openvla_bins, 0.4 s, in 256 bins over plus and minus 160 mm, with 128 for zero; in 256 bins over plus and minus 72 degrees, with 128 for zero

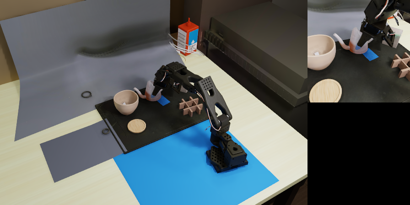R 6 -61 1144, -33 30 90, 25 -89 38, 55. Camera 758, 0 -75 -66

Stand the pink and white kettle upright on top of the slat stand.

129 126 127 128 128 128 75
